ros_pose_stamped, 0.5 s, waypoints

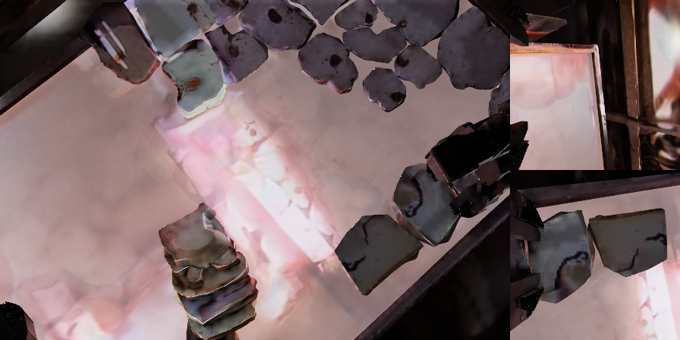R 208 -410 52, 5 27 -96, 98 -21 -1, 39. L 487 228 149, 81 -13 -57, -16 -99 1, 82. Camera 157 14 1157, 23 -20 -95, -65 -76 0
right_pose: {position: {x: 0.2080, y: -0.4099, z: 0.0516}, orientation: {x: -0.772, y: -0.620, z: -0.103, w: 0.092}}
right_gripper: {position: 0.0389}
left_pose: {position: {x: 0.4871, y: 0.2282, z: 0.1493}, orientation: {x: 0.884, y: -0.068, z: 0.461, w: 0.039}}
left_gripper: {position: 0.0824}

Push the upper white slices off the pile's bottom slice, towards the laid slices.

right_pose: {position: {x: 0.2058, y: -0.4002, z: 0.0516}, orientation: {x: -0.774, y: -0.619, z: -0.096, w: 0.089}}
right_gripper: {position: 0.0379}
